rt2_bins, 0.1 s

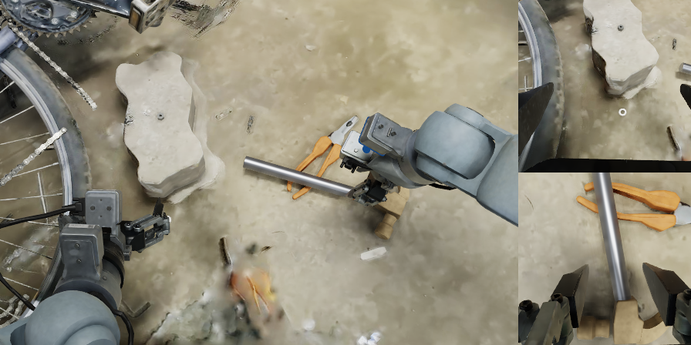R 458 -168 87, 19 27 -94, 85 -52 3, 48. L 430 190 231, 73 -11 -67, -14 -99 0, 101. Camera 100 38 1188, 34 -4 -94, -13 -99 0

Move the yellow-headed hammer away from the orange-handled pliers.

0 129 129 125 126 131 131 135 128 128 128 128 128 128 1
